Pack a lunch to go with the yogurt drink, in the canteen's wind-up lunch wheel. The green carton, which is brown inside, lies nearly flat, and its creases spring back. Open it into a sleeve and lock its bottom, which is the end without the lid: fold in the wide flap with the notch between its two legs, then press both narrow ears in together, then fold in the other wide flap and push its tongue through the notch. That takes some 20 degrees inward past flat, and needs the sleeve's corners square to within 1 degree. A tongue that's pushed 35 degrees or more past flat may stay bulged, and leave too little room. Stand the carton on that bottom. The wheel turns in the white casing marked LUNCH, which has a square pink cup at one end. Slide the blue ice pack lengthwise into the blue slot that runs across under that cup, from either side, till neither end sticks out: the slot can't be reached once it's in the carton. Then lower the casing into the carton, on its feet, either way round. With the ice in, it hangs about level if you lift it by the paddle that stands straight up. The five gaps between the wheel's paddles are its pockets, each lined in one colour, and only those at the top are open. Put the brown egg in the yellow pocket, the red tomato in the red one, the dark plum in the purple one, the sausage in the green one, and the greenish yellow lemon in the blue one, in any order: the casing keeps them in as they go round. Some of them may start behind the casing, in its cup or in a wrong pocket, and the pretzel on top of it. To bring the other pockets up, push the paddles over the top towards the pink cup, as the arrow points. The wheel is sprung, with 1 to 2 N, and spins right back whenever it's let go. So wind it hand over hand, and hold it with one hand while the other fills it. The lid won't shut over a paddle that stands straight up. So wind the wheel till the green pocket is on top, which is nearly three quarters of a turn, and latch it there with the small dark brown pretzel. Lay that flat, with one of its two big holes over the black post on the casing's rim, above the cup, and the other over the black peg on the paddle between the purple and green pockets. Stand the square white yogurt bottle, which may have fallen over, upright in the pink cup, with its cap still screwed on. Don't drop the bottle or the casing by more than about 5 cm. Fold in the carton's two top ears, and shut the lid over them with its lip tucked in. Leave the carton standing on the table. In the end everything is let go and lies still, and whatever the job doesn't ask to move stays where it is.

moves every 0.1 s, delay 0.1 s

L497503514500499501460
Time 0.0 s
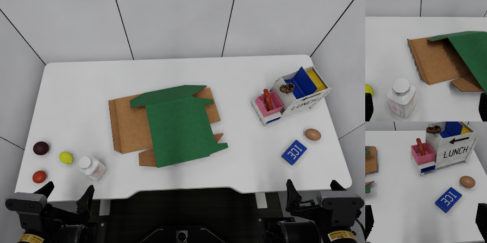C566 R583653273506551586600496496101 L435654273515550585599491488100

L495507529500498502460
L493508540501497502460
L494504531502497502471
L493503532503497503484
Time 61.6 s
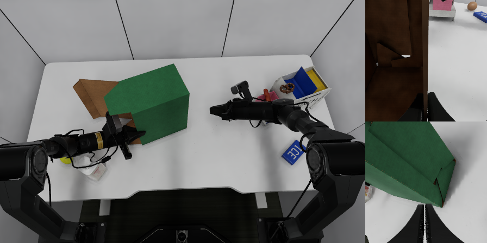C566 R528682340418549528555559559000 L472691325585538535539497408002

L501493502
L501493503
L501494503
L501494503
L501493502
L501493502
L501494503
L501494503
L501493503
L501493502
L501494502
L501494502
L501493503
R507488494505498494500 L503486500505495503498
R516477489509496488500 L505478497509491509498
R522470485513495483500 L507475495512488513498
R526471485513495481500 L509474495513487514498
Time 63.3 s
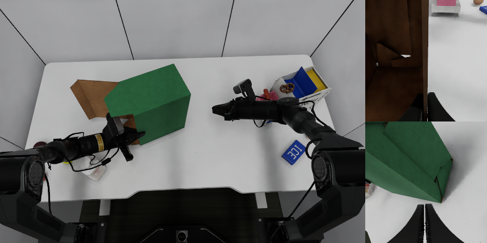C566 R532674337420553529557549566000 L472688322578546543546506411002

R519483491509497486500 L507479499510491508498
R520484492509497486500 L507477498509490508498
R522478491511497485500 L509474494510489509498
R517482494509498488500 L508476495509492506498
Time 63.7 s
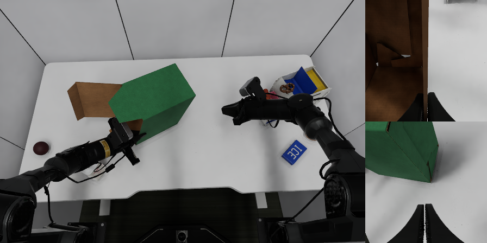C566 R538667332428561532560533573000 L473684320563553556553522418002

R518478493510497487500 L505471493505489505498
R520473491512496485500 L505464490502485505498
R525467489514495482500 L503464487499486506498
R526465488515494481500 L500466488497489507498
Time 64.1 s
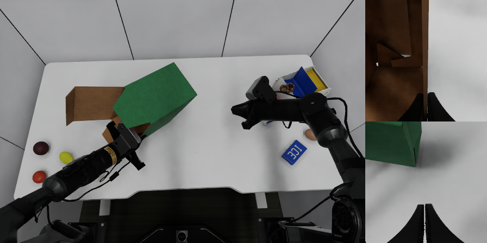C566 R544659328436567536560514579000 L473678316547560565561531427002

R519476493510496487500 L501474493498494503498
R511487499506498493500 L501480495499501507498
R505495503503500497500 L501484495499506511498
R503497504502501498500 L500485492496510514498
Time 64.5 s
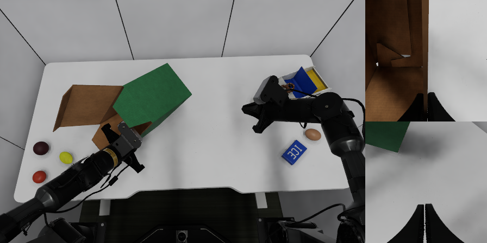C566 R548653326441571539557503582000 L469676312535570562560534427002

R503497505 L499485491494511514498
R502497505 L496482491491513512498
R502497505 L493480491489514509498
R502497505 L491478491488515505498
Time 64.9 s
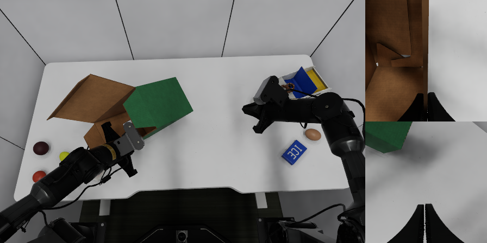C566 R548653325441571539557502582000 L465674307527584547544532416002

R502497505 L491479491488515501498
R502497505 L496482495492511499498
R502497505 L499488498492509496498
R501497504 L499493501492507495498
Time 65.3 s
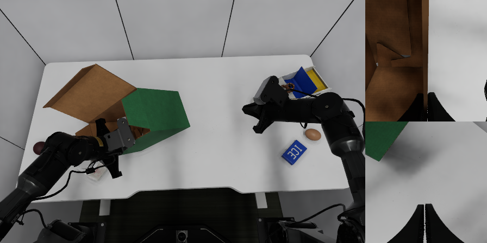C566 R549653326441571539557502582000 L460671303529591529532519407002

R501497503 L499494502492507494498
R501498503 L503493504496505495498
R501499502 L504494505498504495498
R501499502 L503496505497503495498
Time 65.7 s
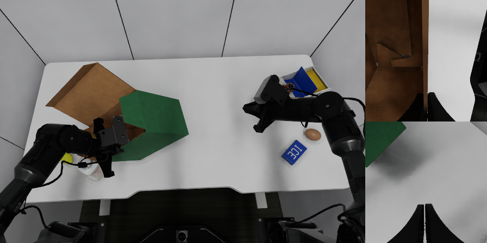C566 R549653326442571540557501582000 L458671301533593517527508404002

R501500502 L501498504495504495498
L501499503494504495498
L502500501494504495498
L504500500496503496498
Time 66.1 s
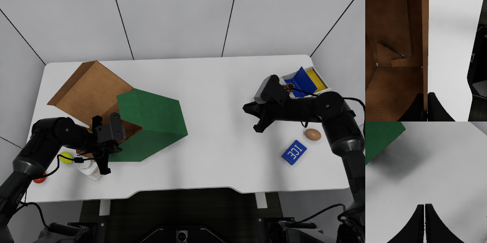C566 R549653326442571540557501582000 L457671302537592512525503403002

L505500500497502497498
L505500500498502498498
L505500500498502498498
L505500500498501498498
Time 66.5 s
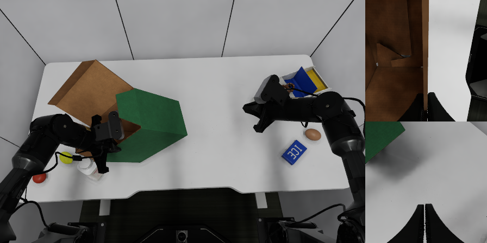C566 R549653326442571540557501582000 L456671302537592511524501403002

L506500500498501498498
L506500499499501498498
L505500500
L505500500
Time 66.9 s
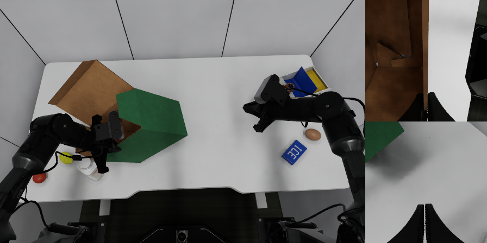C566 R549653326442571540557500582000 L456671302537592510524501403002

L505500500
L505500500498501498498
L505500500498501498498
L505500500
L505500499
L505500499
L505500499
L505500499
L505500499
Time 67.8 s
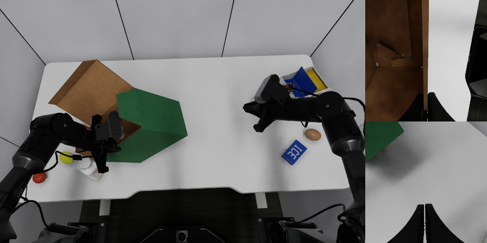C566 R549653326442571540557500582000 L457671302538592510523501403002

L504500500
L503500500
L502499501
L502500501
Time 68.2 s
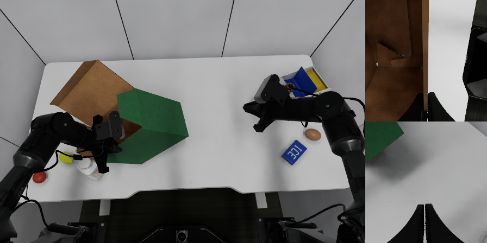C566 R549653326442571540557500582000 L457672302539592508523499403002

R500500500500500500509 L516499504501500499509
L531499508
L528499508
L531500510
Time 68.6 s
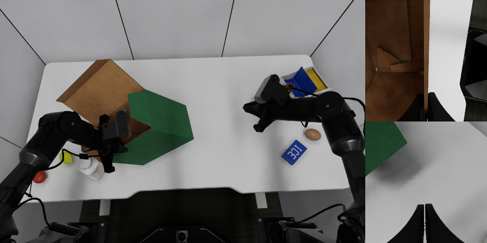C566 R549653326442571540557500582000 L464671303540591507521498402002

L534501512
L527501511
L528502512
L532503513502498500500
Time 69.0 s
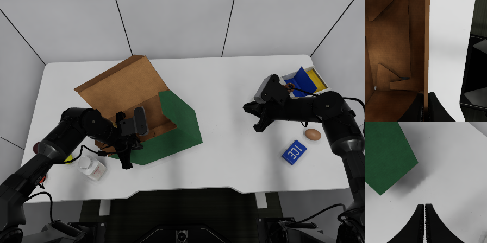C566 R549653326442571540557500582000 L474672304540592505521497402003

L526502512502498500500
L529503514503498500500
L533504515504498500500
L527502515504497500500
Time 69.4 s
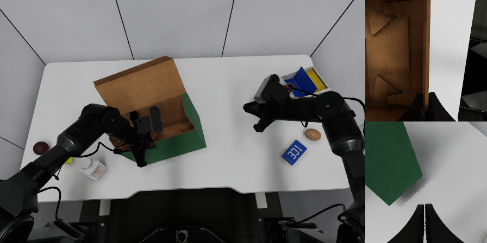C566 R549653326442571540557500582000 L484674306539592503520495402003

L529504516504497499500
L534506518505497499500
L528503516505497498500
L530505516505497498500
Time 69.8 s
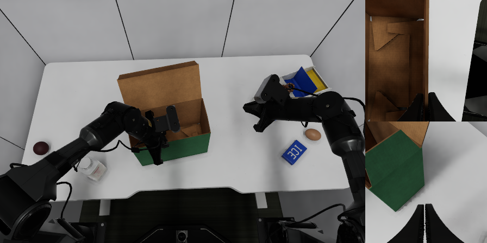C566 R549653326442571540557500582000 L494678308537593503521495402003

L534507518505498498500
L528507517505498498500
L516503513504498499524
L506500510504498500524
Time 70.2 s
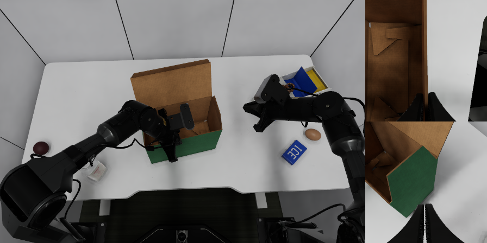C566 R549653326442571540557500582000 L502680310539592504522495403013

R487501502 L503481509504499500514
R475503503 L503461510505499498500
R466504504 L502450509505499498500
R474504504500500501500 L500458507505499498500
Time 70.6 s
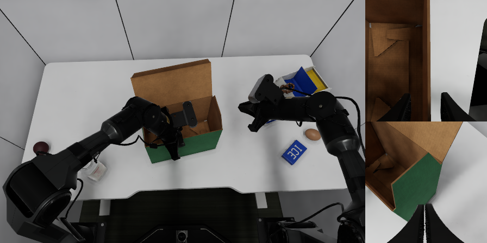C566 R543653327442571540557500582000 L503675311538593503522494403027

R471504504 L491467511506495497495
R466504505 L484474517507490495495
R463504505500501501500 L481477520507488494495
R463504506 L478479522507486494495
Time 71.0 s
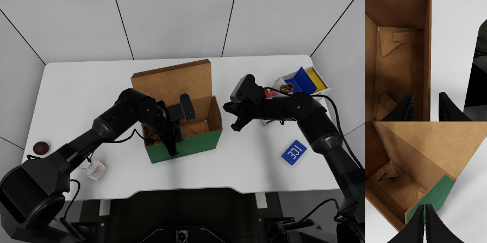C566 R532655328441570540557500582000 L499668312539592506527495404022

R465504506501501501500 L480480522507487493495
R469504505 L483480521507488493495
R474503504 L486481519507489494495
R485501503 L488482517507489494495
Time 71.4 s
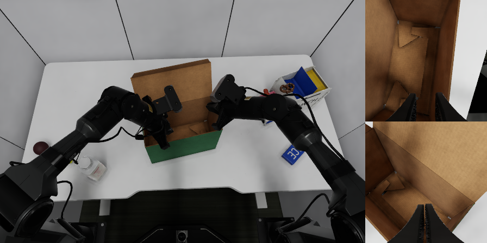C566 R521656329441570541557500582000 L493665316541590513538496407014

R493500502 L489482516507490494500
R498500501 L490483516507491494500
L491484515506492494500
L492484514506493495500
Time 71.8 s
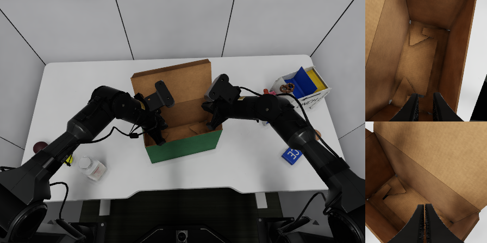C566 R520657330441570541558501582000 L490663319542589518544497410012

L493484513506493495500
L493484513506493495500
L493485513506493495500
L495486511506495496500
